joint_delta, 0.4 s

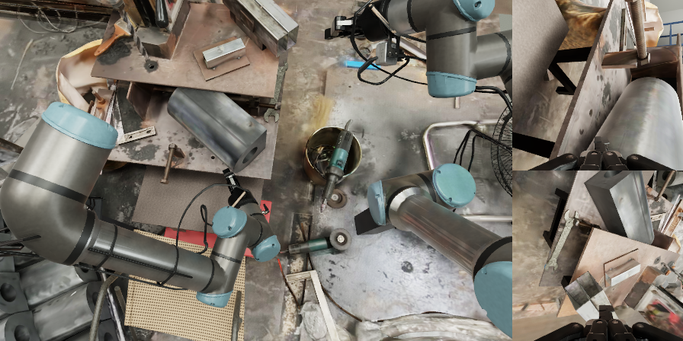R joints 98 -122 121 -123 -62 12, 338 -233 412, 43 54 -72, -22 84 50, 0. L joints -22 -56 101 -80 -50 -65, 128 52 58, 84 33 -44, 41 16 90, 0. Camera -186 -29 1035, 31 -1 -95, -7 -100 -1

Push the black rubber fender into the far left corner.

R500500500500500500499 L514513473513499496500
